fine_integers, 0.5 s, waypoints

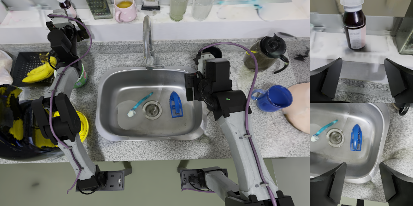R 341 -185 377, 63 10 -77, 17 -99 0, 66. L 667 339 387, 99 12 2, 13 -99 -1, 83. Camera 78 -20 1001, 32 0 -95, -2 -100 -1
34053,-18466,37730,-28976,-2433,-10387,6578,66702,33943,38672,-21276,-1206,-21732,8297

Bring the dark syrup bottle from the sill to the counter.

34076,-18473,37749,-28971,-2441,-10409,6636,66662,35102,38814,-21121,-1841,-21502,8370
